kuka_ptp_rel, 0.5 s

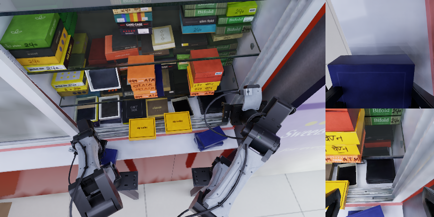R joints -41 40 66 -66 -35 -27, 193 -271 314, 85 2 -53, 3 -100 2, 98. L joints 25 57 26 -54 -7 -53, 118 308 27, 4 15 -99, 98 -20 1, 68. Camera -147 15 896, 50 -2 -87, -5 -100 -1

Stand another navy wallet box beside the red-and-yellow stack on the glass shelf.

R: GRIP(98.2)
L: PTP_REL {A1 -6.43, A2 3.58, A3 1.42, A4 -0.92, A5 -1.33, A6 -22.91}
L: GRIP(58.0)
